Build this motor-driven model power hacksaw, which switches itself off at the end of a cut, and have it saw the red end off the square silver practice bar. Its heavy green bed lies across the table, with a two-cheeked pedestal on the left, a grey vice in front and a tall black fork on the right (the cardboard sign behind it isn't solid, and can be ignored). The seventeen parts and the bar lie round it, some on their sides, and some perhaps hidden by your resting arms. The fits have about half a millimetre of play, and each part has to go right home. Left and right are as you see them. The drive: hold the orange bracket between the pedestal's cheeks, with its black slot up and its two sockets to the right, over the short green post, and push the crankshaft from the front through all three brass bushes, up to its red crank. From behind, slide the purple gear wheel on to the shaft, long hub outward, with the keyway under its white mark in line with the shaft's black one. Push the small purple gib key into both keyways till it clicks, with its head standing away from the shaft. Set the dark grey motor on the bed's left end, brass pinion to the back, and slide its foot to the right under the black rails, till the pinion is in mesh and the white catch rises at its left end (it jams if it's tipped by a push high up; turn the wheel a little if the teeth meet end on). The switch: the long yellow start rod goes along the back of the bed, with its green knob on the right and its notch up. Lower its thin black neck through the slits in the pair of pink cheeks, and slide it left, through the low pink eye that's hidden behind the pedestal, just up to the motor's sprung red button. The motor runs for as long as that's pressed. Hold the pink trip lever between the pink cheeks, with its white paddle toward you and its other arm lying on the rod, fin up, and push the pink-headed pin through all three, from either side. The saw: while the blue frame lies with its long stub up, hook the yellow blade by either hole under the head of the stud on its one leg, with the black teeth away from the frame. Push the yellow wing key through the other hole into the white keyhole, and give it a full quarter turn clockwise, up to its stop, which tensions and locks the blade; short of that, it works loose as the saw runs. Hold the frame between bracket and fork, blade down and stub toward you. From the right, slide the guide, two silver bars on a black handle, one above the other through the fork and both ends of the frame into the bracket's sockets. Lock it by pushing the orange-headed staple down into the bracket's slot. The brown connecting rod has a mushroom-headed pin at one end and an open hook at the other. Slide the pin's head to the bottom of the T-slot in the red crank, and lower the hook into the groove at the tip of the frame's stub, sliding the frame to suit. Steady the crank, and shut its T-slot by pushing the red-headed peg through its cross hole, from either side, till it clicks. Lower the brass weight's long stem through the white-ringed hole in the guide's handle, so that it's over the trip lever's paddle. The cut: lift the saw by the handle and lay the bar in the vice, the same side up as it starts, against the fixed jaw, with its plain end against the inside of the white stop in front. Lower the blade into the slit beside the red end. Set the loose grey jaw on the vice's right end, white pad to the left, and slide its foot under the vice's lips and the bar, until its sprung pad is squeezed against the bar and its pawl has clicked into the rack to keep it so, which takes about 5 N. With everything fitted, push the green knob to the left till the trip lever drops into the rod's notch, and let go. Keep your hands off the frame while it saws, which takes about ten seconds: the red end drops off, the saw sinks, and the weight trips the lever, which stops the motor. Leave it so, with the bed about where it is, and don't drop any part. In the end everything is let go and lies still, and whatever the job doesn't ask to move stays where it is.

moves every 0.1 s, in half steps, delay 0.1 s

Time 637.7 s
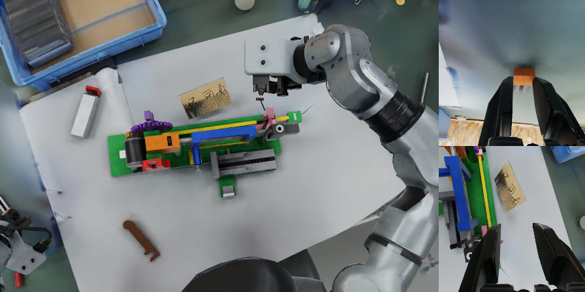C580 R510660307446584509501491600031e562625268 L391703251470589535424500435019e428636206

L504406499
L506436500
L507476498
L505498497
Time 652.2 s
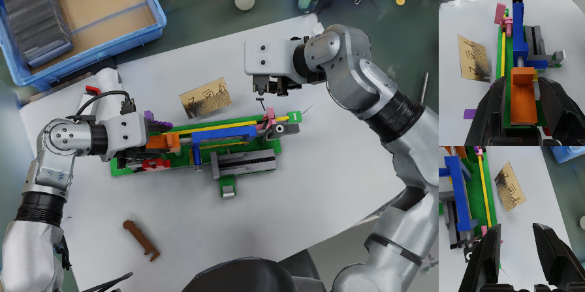C580 R510660307446584509501491600031e562625268 L473672283580559510511502401032e436634232

L470446489
L490444464505514506500
L509446438505526512500
L516470438504530516500
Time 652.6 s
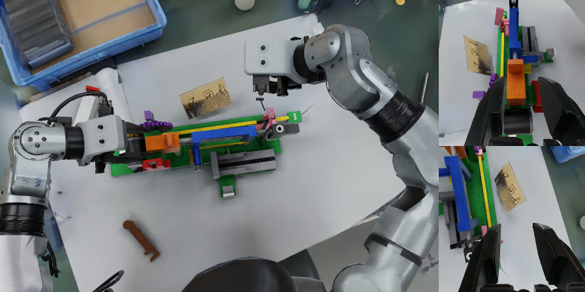C580 R510660307446584509501491600031e562625268 L468662278579561508506506400032e434630228

L512496449502526515500
L507508462502522513500
L503506468503520511500
L503510470503520511500
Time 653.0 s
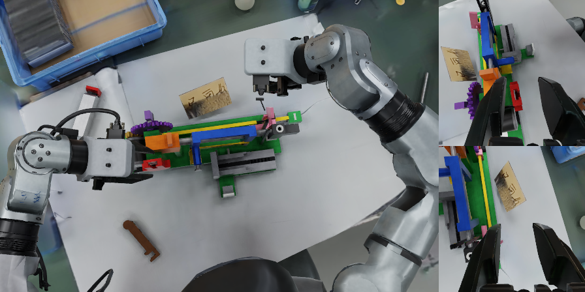C580 R510660307446584509501491600031e562625268 L469661270575566499492507401032e432627224

L501514469504520514500
L501516469504520514500
L499516473505520512500
L499518475503520511500
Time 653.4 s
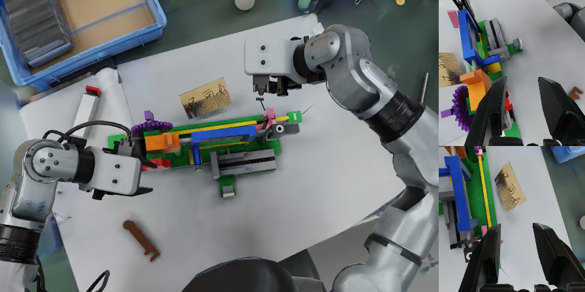C580 R510660307446584509501491600031e562625268 L469663265569572492480508402032e432626222

L497520474505520512500e501488496
L496524472502520513500e501486496
L496524472502518513500
L495528474501518513500
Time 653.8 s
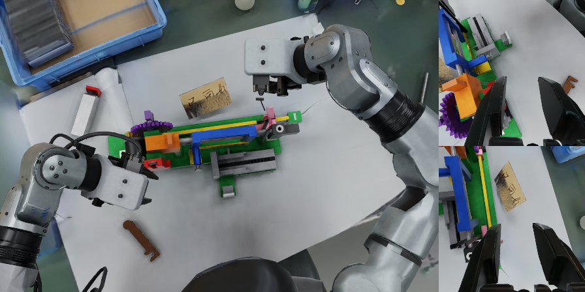C580 R510660307446584509501491600031e562625268 L469666260563577486468509406032e432625221

L495526476503518511500
L494526477503520511500
L493528475503520511500
L495520482502514509500
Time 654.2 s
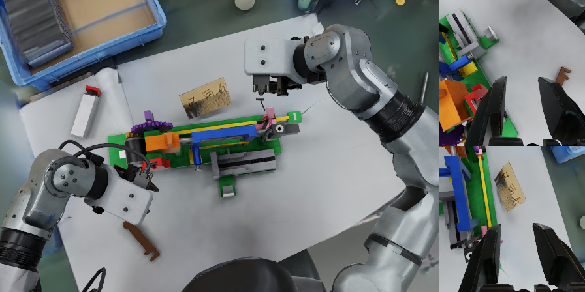C580 R510660307446584509501491600031e562625268 L468670256555581481457508410032e432625220

L494520484502512509500
L492524483502514509500
L492530479503516511500
L490530478503518511500
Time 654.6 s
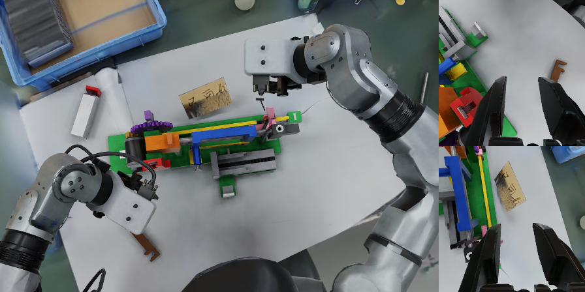C580 R510660307446584509501491600031e562625268 L467675253548585478448507415032e432625220

L492524483502514509500e503492503
L490524485500514508500e503492505
L488528482500514508500
L487534480500514508500
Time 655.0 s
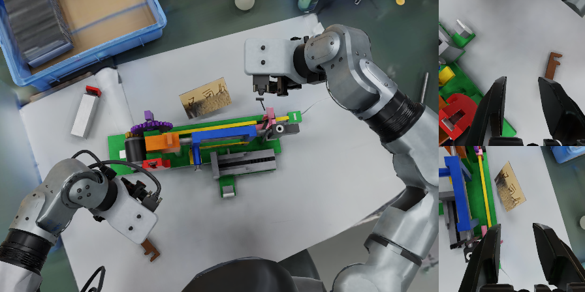C580 R510660307446584509501491600031e562625268 L465678251542587476441506419032e432625220

L487532482501516511500
L487530482501516511500
L484530485502514509500
L483532487500514506500
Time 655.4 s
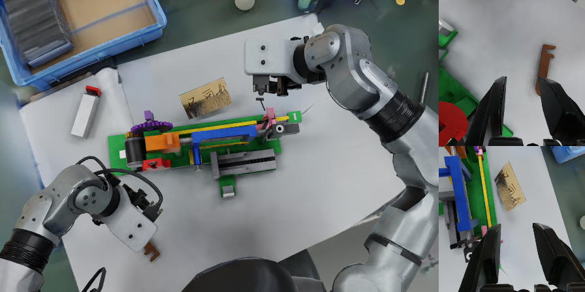C580 R510660307446584509501491600031e562625268 L463683248534590473434503425032e432626220

L482530489500512506500
L481528493502510509500
L481524493502510507500
L484524491500510506500
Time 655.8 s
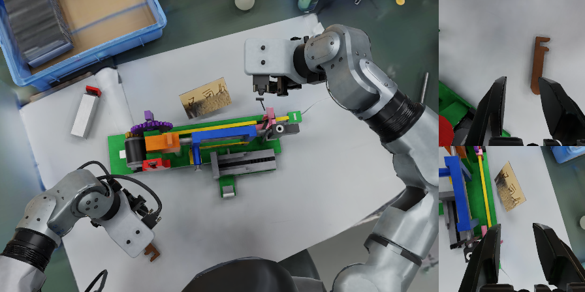C580 R510660307446584509501491600031e562625268 L460687247530592473429502429032e431627221

L486522492498508506500
L490518493499506504500
L488514497
L488514499499502502500
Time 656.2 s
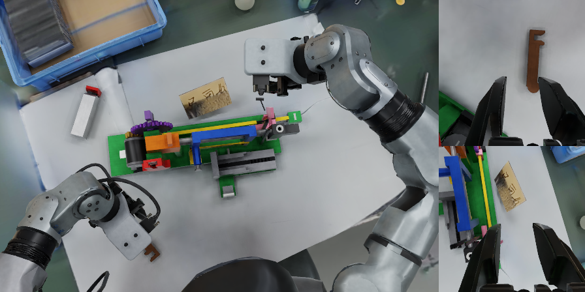C580 R510660307446584509501491600031e562625268 L458691246526592472426500433032e431628221

L488514499
L488512497499502502500
L488512497
L490510497498504501500
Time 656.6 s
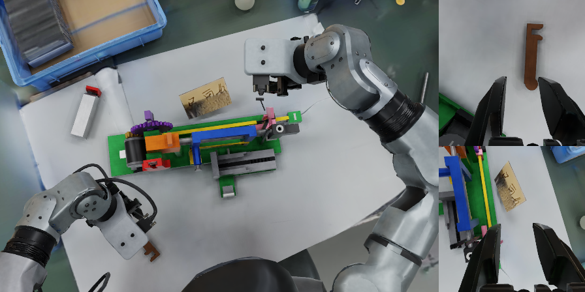C580 R510660307446584509501491600031e562625268 L456692246525593473426500433032e431629222

L492510498
L492510498
L490510497
L490510497
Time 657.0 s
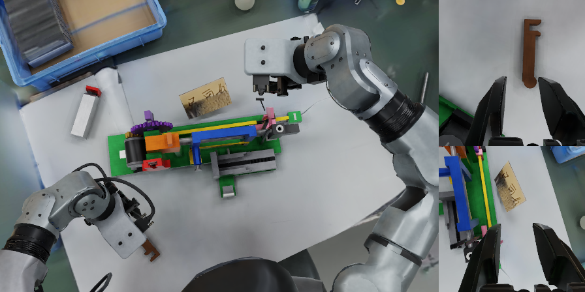C580 R510660307446584509501491600031e562625268 L455693247524593472425500434032e432630222

L492510498499502502500
L492510498
L492508498
L492508498
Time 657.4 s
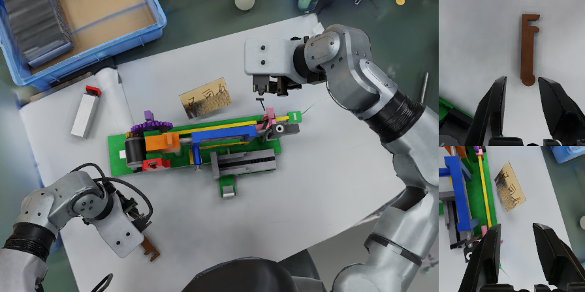C580 R510660307446584509501491600031e562625268 L454694247524593472424500435032e432630223

L492508498
L492510498
L494508498498502501500
L497506497
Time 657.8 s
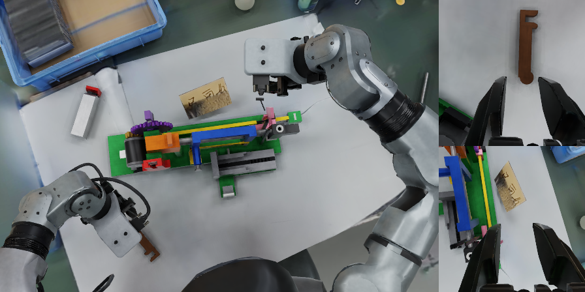C580 R510660307446584509501491600031e562625268 L452695247523593472424499435032e432631223

L497504497
L497502495
L497502495
L499502496
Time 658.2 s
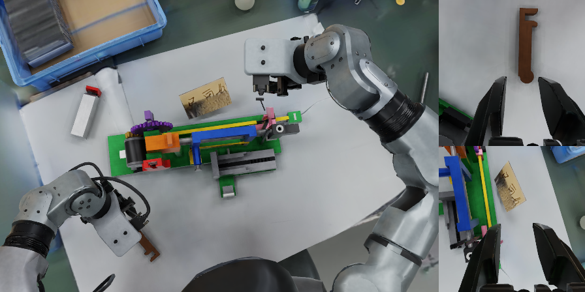C580 R510660307446584508501491600031e562625268 L452696247523593472424499435032e432631224

L499502496
L499502496
L499502496
L499502496
L499502498
L499502498
L499502498
L499502496
L499502496
L499502496
L499502498
L499504498
L499502498
L499502498
L499502496
L499502498
L499502498
L499502498
L499502496
L499502496
L499506496
L499508496
L500510494
L502510494498500501500
L502512494
L502512492495498503500
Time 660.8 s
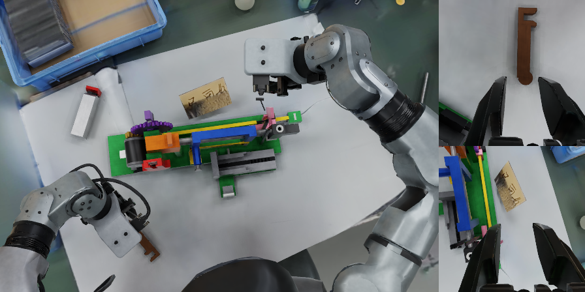C580 R510660307446584508501491600031e562625268 L452697247523593472424499435032e432631224

L500512492
L502512492
L502512494
L502512494
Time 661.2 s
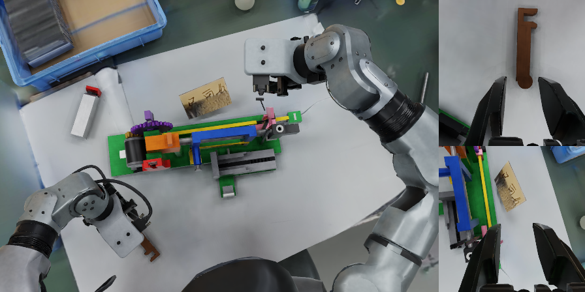C580 R510660307446584508501491600031e562625268 L453698246522593471425497434032e432632224

L500508494
L500508494
L502510494
L500512492
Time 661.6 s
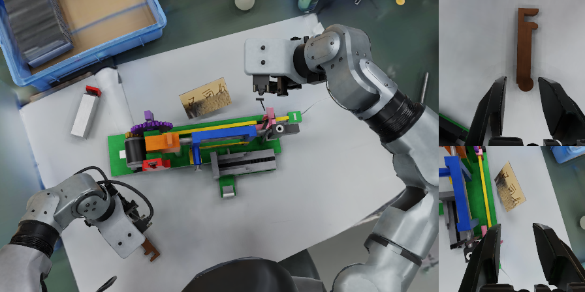C580 R510660307446584508501491600031e562625268 L453700246522593471425497434032e432632224

L502512492
L502512494
L502512494
L502512494
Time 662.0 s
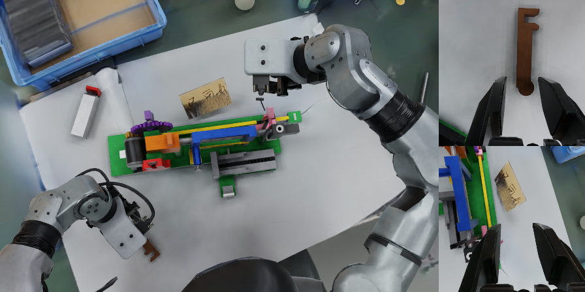C580 R510660307446584508501491600031e562625268 L453701245522593471425497434032e432633224

L500510494
L500510494
L502512492
L502512492
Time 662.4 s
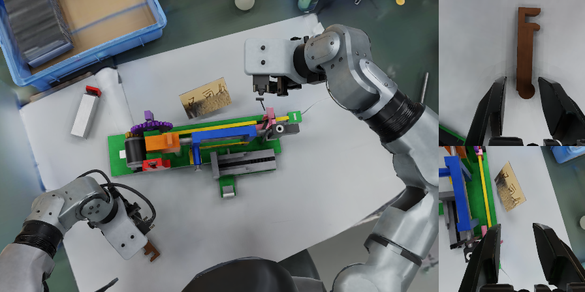C580 R510660307446584508501491600031e562625268 L453702245522593471425497434032e432634224

L502510492
L502510494
L502510494
L502512492
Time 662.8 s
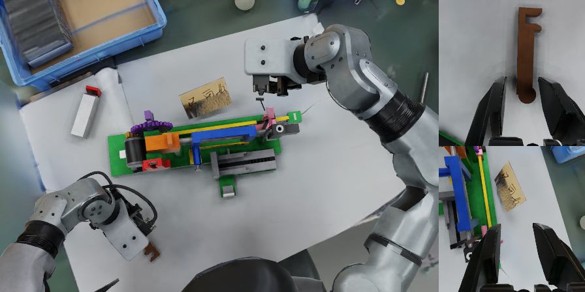C580 R510660307446584508501491600031e562625268 L454704244522593471425497434032e432634224

L500512492
L500508494
L499504496
L499504496
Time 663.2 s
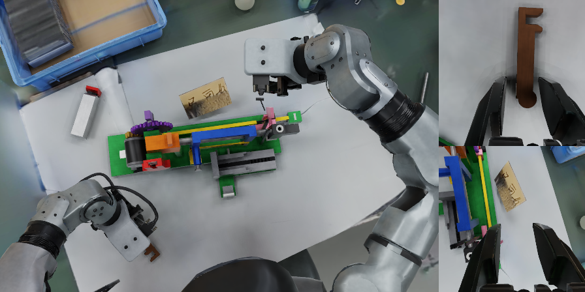C580 R510660307446584508501491600031e562625268 L454705244522593471425497434032e432635224

L501504496
L502504494
L499502496
L497502495
L499502496
L500502494
L499502496
L499502496
L499502496
L499502496
L499502496
L499502496
L499504496
L499502496
L499502496
L499502496
L499502496
L499502496
L499502496
L499502496
L499502496
L499502496
L499502496498500501468
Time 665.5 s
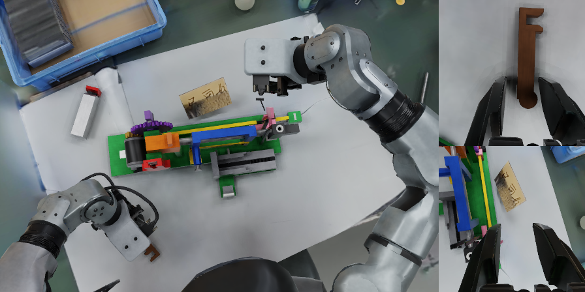C580 R510660307446584508501491600031e562625268 L454705244522593471425497434032e432635225

L499502496498500501468
L499502496498500501482
L499502496498500499483
L499502496498500499483
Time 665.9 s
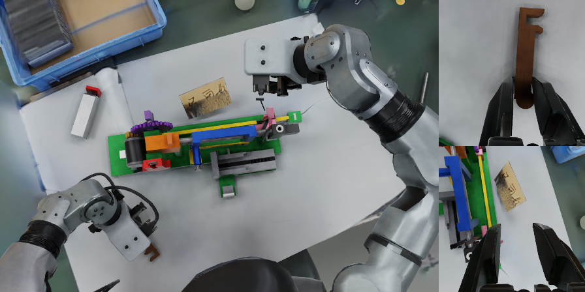C580 R510660307446584508501491600031e562625268 L454705244522593471425497434018e432635225

L501502496
L501502496
L499502496
L501502496
L501502496
L501502496
L501502496
L501502496
L501502496
L501502496
L499502496
L499486496
L499470498
L504458501500488500490
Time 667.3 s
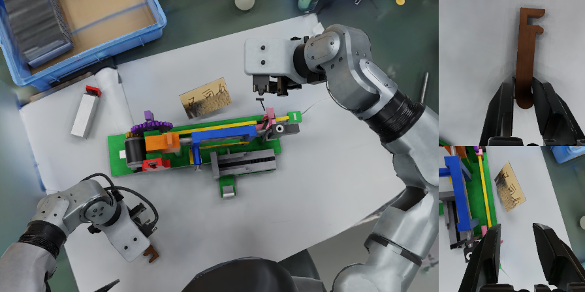C580 R510660307446584508501491600031e562625268 L454703243522593470425496434018e432634224

L509456505500478500490
L512468503500466500490
L513478504501462498490
L512488503502458499485
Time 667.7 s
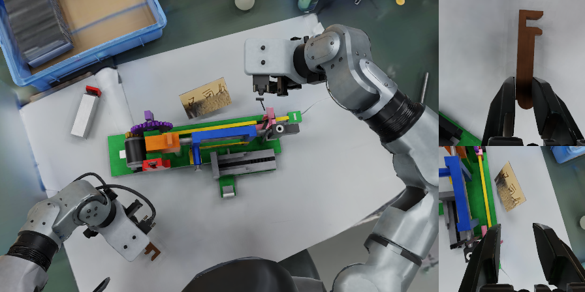C580 R510660307446584508501491600031e562625268 L455697244527593474437496422016e431630219

L513490506502458501485
L512492508502458501485
L512494508502458501490
L510496507502458501490
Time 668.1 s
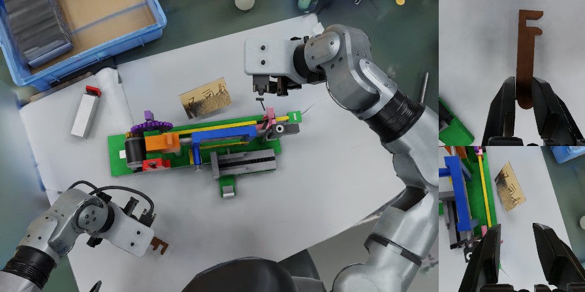C580 R510660307446584508501491600031e562625268 L457696244531593481456496410015e430629215

L511496505502458501490
L511498505502458501490
L511498505502456501490
L509502507502456501490
